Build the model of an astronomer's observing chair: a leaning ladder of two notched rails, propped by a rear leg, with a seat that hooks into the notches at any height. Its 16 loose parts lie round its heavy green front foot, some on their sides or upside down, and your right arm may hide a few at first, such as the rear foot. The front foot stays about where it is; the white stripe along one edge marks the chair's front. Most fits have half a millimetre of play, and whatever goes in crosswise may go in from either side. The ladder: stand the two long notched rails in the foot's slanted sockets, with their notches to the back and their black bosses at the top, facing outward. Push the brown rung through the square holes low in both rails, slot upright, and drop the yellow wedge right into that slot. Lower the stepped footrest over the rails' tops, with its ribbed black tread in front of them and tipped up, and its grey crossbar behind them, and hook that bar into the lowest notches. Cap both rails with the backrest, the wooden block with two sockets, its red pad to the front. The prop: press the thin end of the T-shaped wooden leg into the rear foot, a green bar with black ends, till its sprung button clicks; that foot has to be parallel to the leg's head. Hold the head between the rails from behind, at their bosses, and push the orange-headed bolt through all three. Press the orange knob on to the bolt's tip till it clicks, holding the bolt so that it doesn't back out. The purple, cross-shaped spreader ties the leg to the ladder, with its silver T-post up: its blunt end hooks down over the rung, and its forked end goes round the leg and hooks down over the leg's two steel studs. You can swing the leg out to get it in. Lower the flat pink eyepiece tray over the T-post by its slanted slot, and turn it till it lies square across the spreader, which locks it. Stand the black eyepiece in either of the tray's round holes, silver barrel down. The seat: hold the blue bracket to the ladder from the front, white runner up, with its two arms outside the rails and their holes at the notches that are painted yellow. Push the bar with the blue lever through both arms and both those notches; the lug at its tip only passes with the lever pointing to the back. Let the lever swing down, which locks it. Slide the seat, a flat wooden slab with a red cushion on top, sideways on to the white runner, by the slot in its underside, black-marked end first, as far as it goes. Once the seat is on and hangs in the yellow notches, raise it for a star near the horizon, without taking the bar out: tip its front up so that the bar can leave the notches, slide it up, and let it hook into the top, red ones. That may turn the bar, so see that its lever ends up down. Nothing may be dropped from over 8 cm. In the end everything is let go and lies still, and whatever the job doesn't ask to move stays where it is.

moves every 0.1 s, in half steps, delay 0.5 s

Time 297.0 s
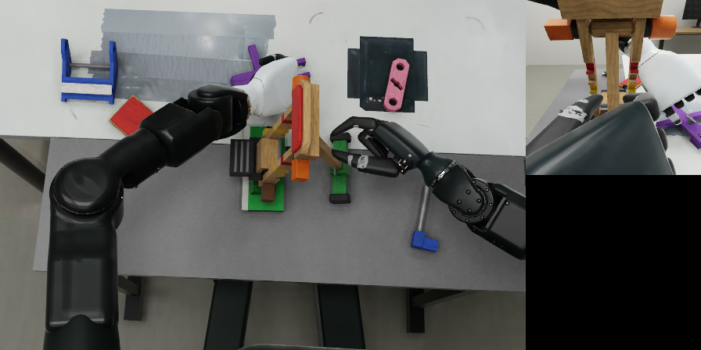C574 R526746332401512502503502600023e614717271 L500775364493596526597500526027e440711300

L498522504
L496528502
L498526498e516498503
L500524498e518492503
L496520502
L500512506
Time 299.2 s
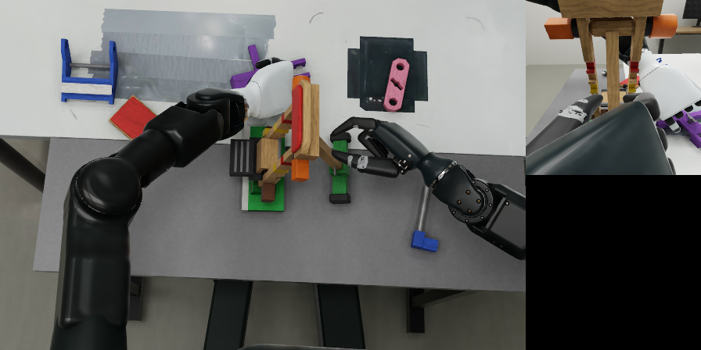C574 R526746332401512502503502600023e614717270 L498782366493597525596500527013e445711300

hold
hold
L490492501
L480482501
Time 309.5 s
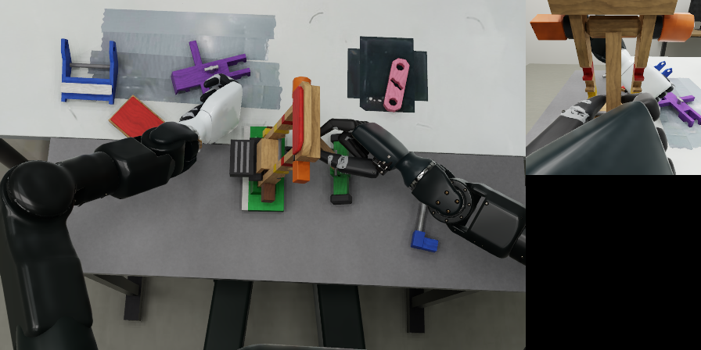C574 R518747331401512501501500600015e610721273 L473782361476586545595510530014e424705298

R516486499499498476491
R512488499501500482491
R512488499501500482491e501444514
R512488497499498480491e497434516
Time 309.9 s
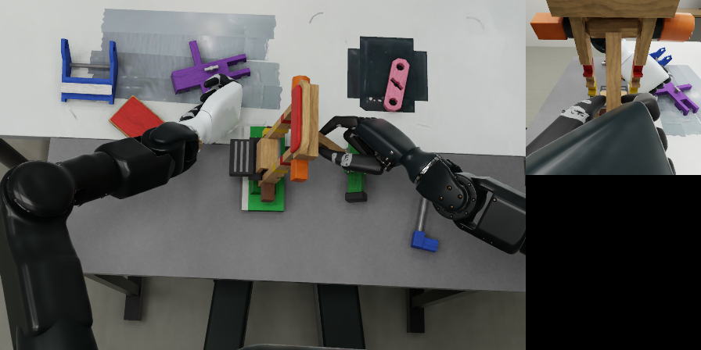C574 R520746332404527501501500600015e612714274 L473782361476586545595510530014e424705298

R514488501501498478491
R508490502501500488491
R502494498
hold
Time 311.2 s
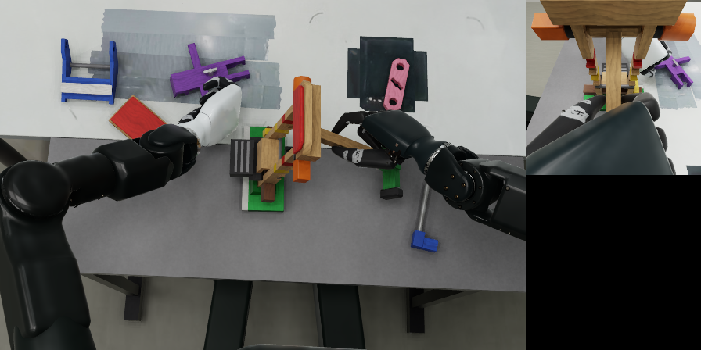C574 R525743331414551500500501600015e613697278 L472780358477587544595510529014e420703297

L423488372499530490492
L461496362500538492492
L486504359502544496492
L521506363502546496492e459512436
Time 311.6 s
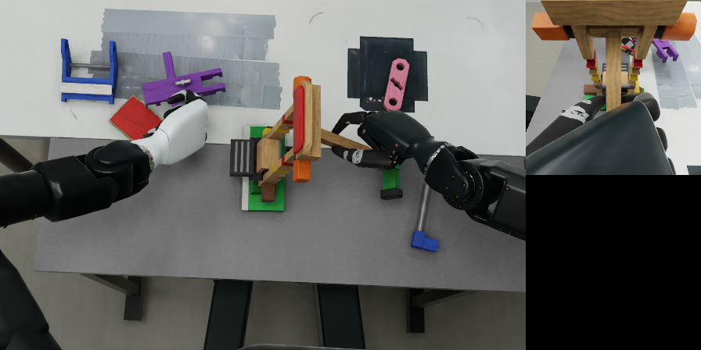C574 R525743331414551500500501600015e613697278 L459766346487587547598503522014e401693287

L541506368502546496492e471522453
L568502380500538496492
L586496391498532496492
L612484418498522494492
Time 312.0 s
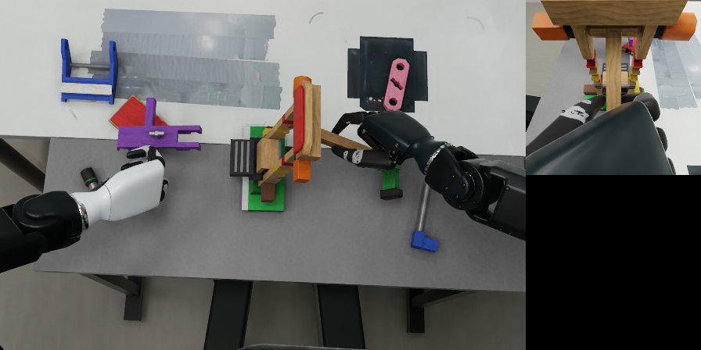C574 R525743331414551500500501600015e613697278 L449763321505587550600498495014e382690269

L629476437494514492492
L644484456494514494492
L653494472496516496492e609582598
L654512490498514502492e635584599
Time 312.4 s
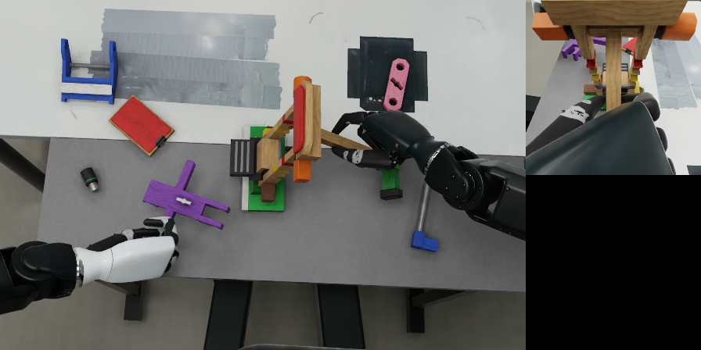C574 R525743331414551500500501600015e613697278 L458764296520585548594498465014e379693263

L654522502500508504492
L641526521505486518492
L634518537511466525492
L608500536515460523492
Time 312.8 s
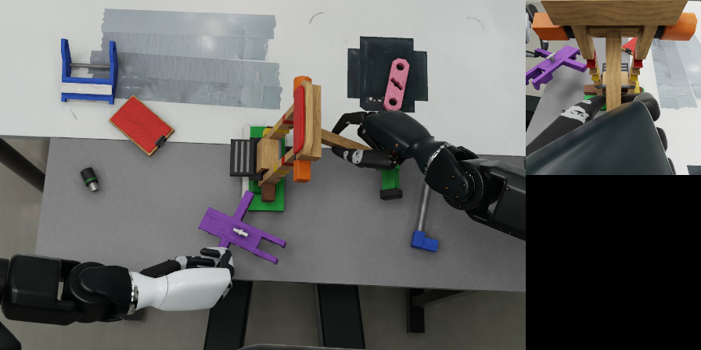C574 R525743331414551500500501600015e613697278 L481763286524587543591495458014e391703276

L580490532513458521492
L550488531511460517492
L540488532511466515492
L525492515504482508492e564482505
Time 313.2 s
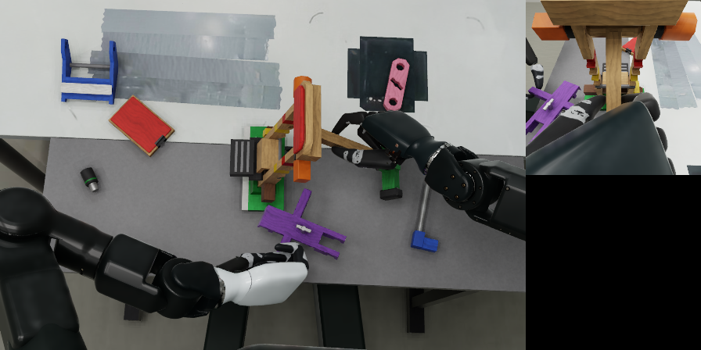C574 R525743331414551500500501600015e613697278 L506769290510589544594507466014e420716292

L516492505502494500492e528480507
L504494502
hold
hold
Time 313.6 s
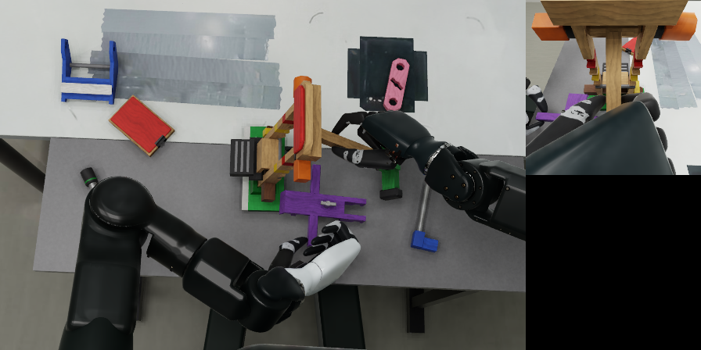C574 R525743331414551500500501600015e613697278 L518770297480584550597525497014e449721297

hold
hold
hold
hold
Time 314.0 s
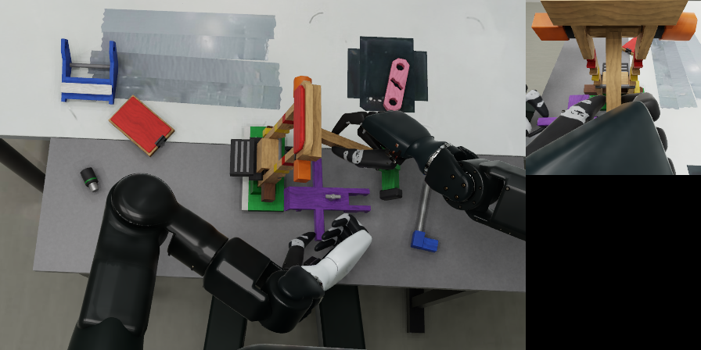C574 R525743331414551500500501600015e613697278 L520768299476583550597526503014e455720297

R500500502 L499502516500502502492
R498498502 L498504534
L495502548
R500498502e492470508 L495500550500500502492e487460515
Re493464510 L499498548e491456515
R500494504 L499492554
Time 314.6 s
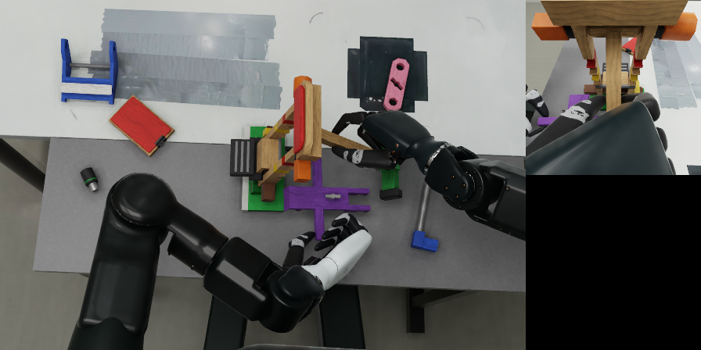C574 R525743331414551500500501600015e613697278 L521768299477584550597526502014e455719298

L497496552502500502492
L495500548
Re491468511 L484496529500500500492
Re489464511 L475492511500500498492
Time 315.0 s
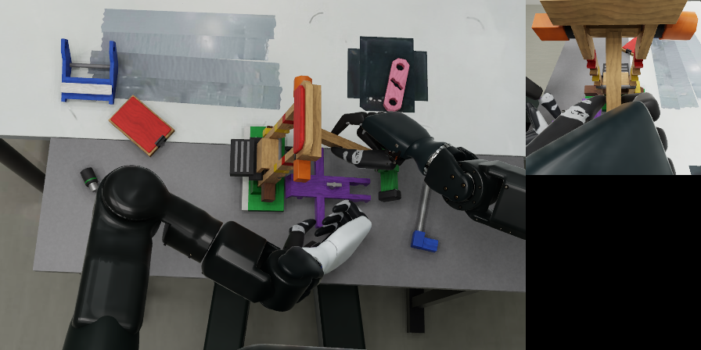C574 R525743331414551500501501600015e612695279 L521770306477584549596526499014e453715299

R500496502 L468494502500502496492
L468494500500500494492
L478496501
Re490474509 L482500501
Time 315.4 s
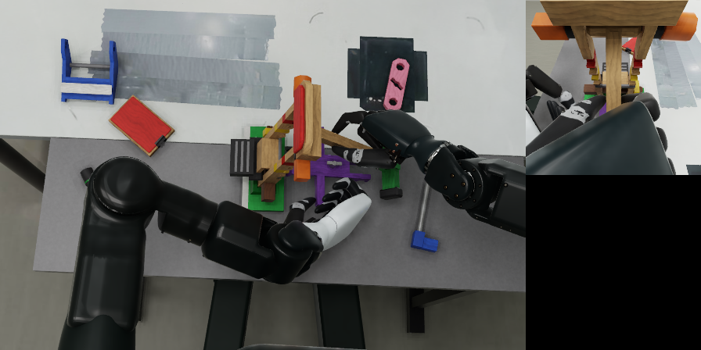C574 R525743331414551500500501600015e612693280 L520769314477584549596527499014e451710301

Re488472509 L484498501502500496492
L484498501502500494492
L484500501500500494492
R498504500500500506491 L490502501500500492492
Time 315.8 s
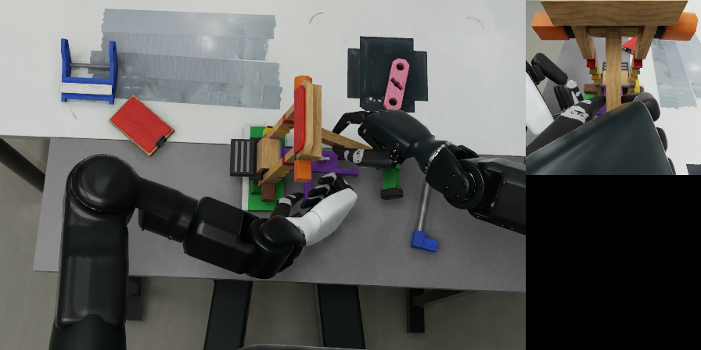C574 R525743331414552500500501600015e611689281 L515768315479584549597525499014e444709301

R494508498501500510491 L492504500499500490492
R492508498501500512491e494506504 L492504498497500488492
R494506498501500510491e494506504 L492504498497498486492
R494504500501500510491 L492500498499498480492
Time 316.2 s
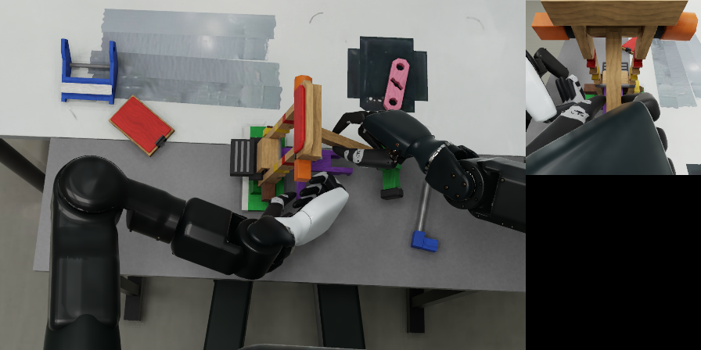C574 R525743331414552500500501600015e610687282 L512767316481585550598522499014e440709300

R494504500501500512491 L492496498499500472492
R496504498498500508491 L492498498497498482492
L490504499
hold
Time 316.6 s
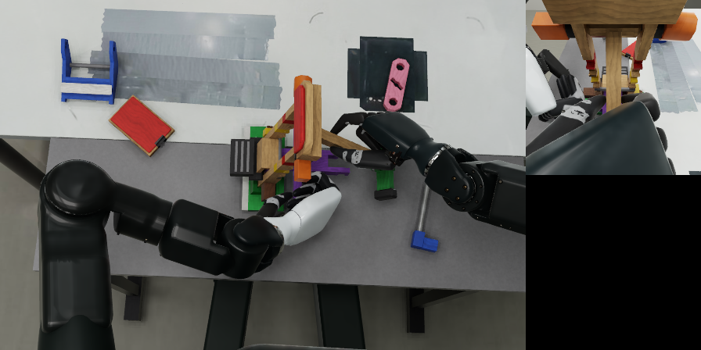C574 R524744331411546500500500600015e610689282 L511768316488586550599515499014e435711299

hold
hold
hold
hold
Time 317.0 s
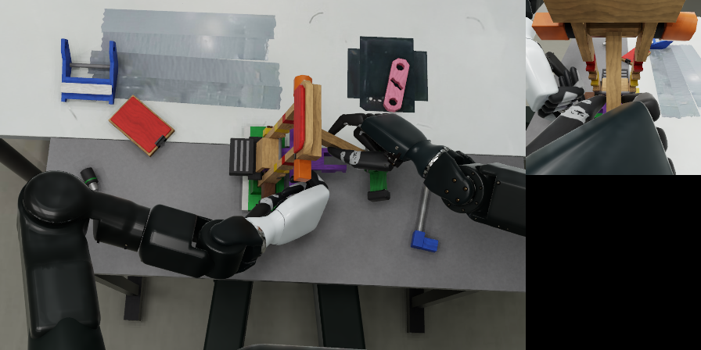C574 R524744331409542500500501600015e610691282 L510767316498587549600502499014e428714297

hold
hold
R496502502500500506491 L500500500502498500492
R492502504501500514491 L500500500504496500492
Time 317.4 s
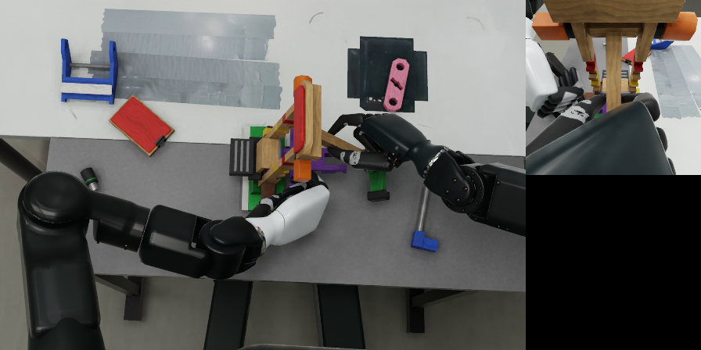C574 R523744331409541500500501600015e610691282 L510767315499587549600502499014e428714297

R492502502501500512491
R494502500500500506491
hold
R498500500502500504491
hold
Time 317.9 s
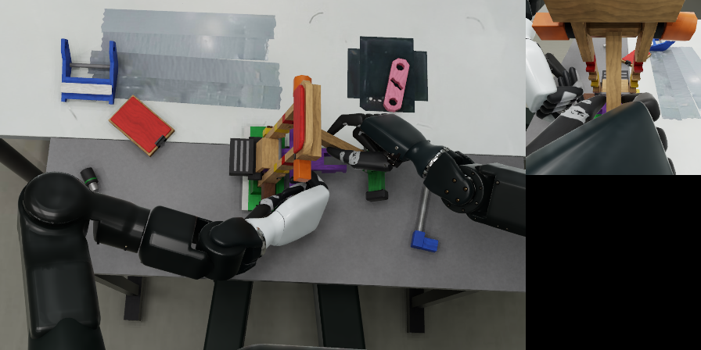C574 R523745331408539500500501600015e609692282 L510767316499587550600501500013e428715297

R498500500500500504491
R496500500500500506491 Le498510496
R496500500500500506491 Le498510496
R496500500500500506491
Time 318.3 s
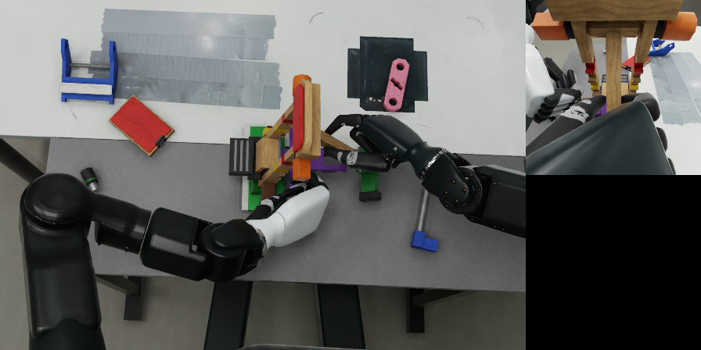C574 R522745332406535500500501600015e609694282 L510767315498587550600501501013e429715296

R496500500500500506491
hold
Re504514496
Re504512496
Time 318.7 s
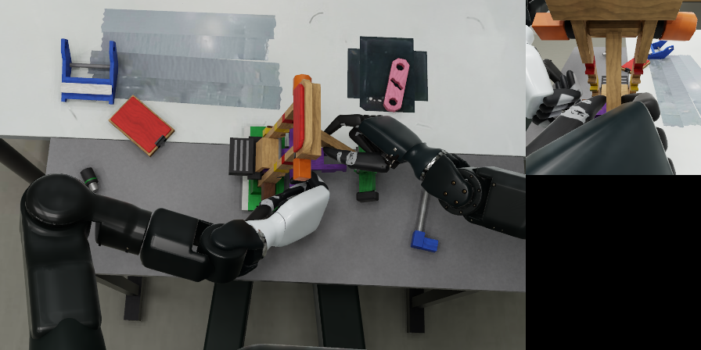C574 R522745332405533500500501600015e609696282 L510767315498586550600501501013e428716296

hold
hold
hold
R496500500500500504491 L496500502500502494492
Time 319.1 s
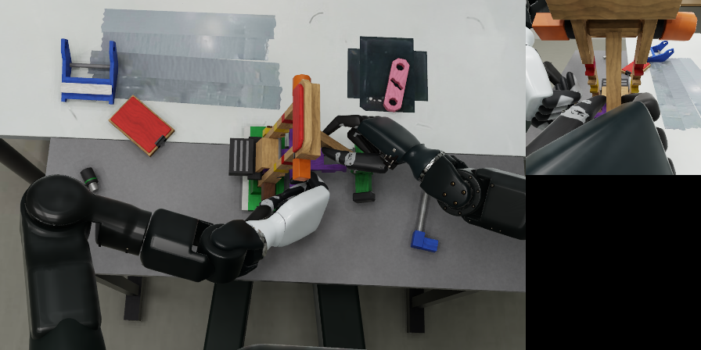C574 R521745332405530500500501600015e609697282 L510767315498586550600501501013e428717296

R494500500500500508491 L490502507501504486492
R494502502501500510491 L490502505499502488492
R492502502501500512491 L490504501
R492502502501500512491 L496502500
R494502500501502510491 L496504500
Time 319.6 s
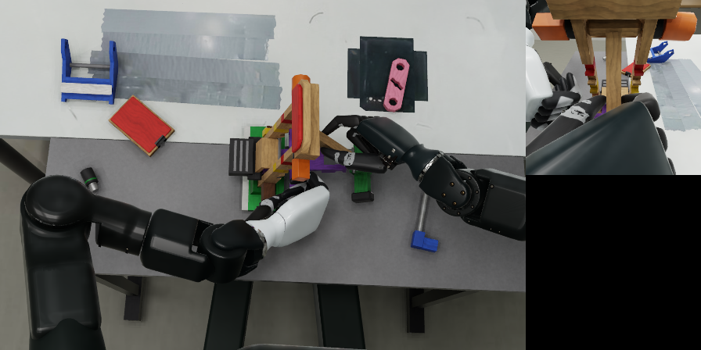C574 R521745332404529500500501600015e609699281 L510767315499586550600501501013e428717296

R494502502501502510491e503540488 L496504500e496510494
R494502500501500512491e503546486 L496504498e496512494
R496502502498502508491 L496504498
R498502500
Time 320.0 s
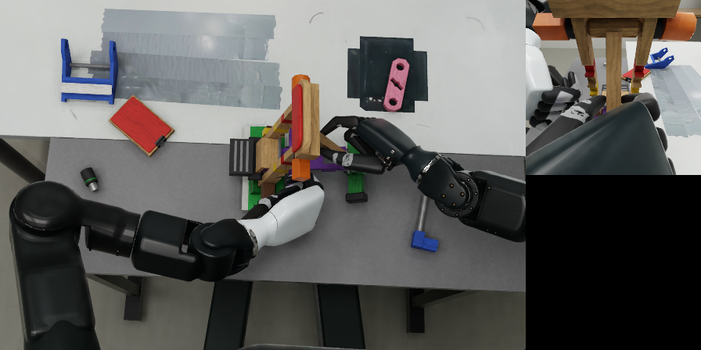C574 R520746332403523499500501600015e609702281 L510767316505586551600495499013e424718294

hold
hold
hold
R500500500500500502491 L502502498502498506492
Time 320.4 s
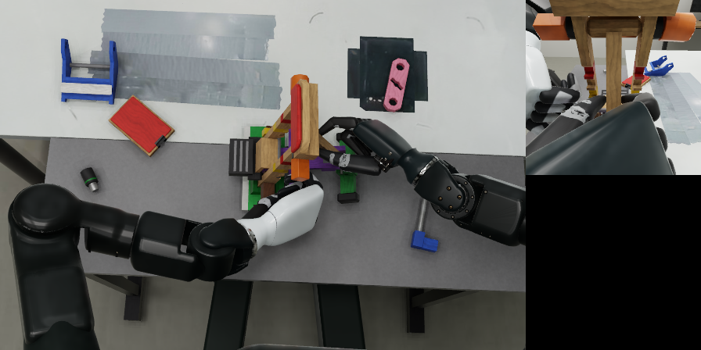C574 R519746332401517500500500600015e609708279 L510767316506586550600494499013e424719294

R498500500 L506506496505496512492
R498498500 L508508496503498510492
R500498500 L508510498500500506492
R500500500e503518490 L504512498500500506492
